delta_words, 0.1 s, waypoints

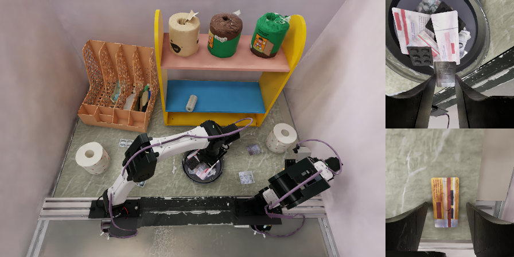R 501 927 321, -1 87 50, 100 0 3, 64. L 91 843 343, 10 99 10, 69 1 -72, 31. Camera 944, 4 85 52, 100 -4 0

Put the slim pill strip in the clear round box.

R left 3 down 1 near 1 tipnear 1 cw 1 tipleft 1 open 1 L right 18 down 4 near 2 tipaway 1 close 11
